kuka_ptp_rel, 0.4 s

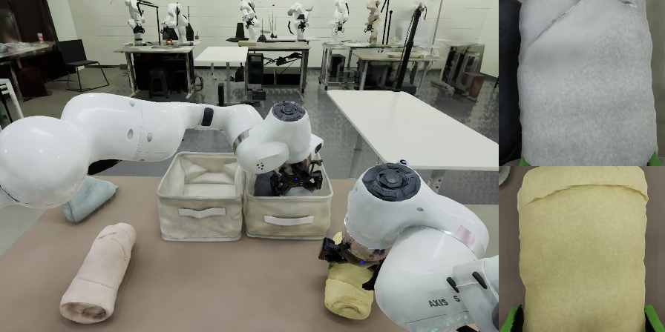R joints 13 -28 18 -169 -23 157 69, 356 -253 35, 39 -12 -91, -31 -95 -1, 86. L joints -14 55 -47 -71 60 129 -72, 619 -166 50, 40 -18 -90, -3 -98 18, 69. Camera -111 -30 556, 87 1 -49, 2 -100 1

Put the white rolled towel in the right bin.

R: PTP_REL {A1 0.15, A2 -0.09, A3 -0.15, A4 -0.03, A5 -0.15, A6 -0.08, A7 0.11}
R: GRIP(46.9)
L: PTP_REL {A1 0.05, A2 0.00, A3 0.03, A4 -0.13, A5 0.03, A6 0.11, A7 -0.09}
L: GRIP(86.8)
